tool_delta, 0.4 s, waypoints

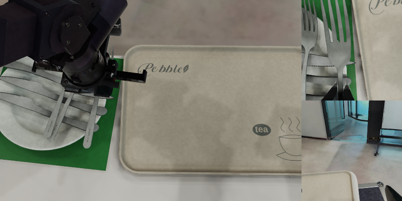R 298 450 171, 10 8 99, 99 4 -10, 88. L -88 581 316, 8 98 19, 98 -4 -18, 7. Camera 678, 0 89 45, 100 0 0

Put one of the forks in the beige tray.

R500500500 L523634521492502484493
